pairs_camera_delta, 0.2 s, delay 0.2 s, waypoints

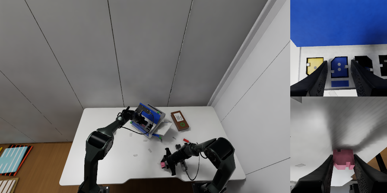R 125 458 888, -51 63 59, 15 74 -66, 34. L -30 168 993, 31 26 91, 78 47 -40, 39. Camera 985, 2 -67 -74

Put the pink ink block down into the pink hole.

R: position x=+1 y=-11 z=-12 rotation rx=+0.0 ry=+0.2 rz=+0.2 grip=-10 | L: position x=+6 y=-4 z=-26 rotation rx=-6.0 ry=+2.4 rz=-8.6 grip=+5
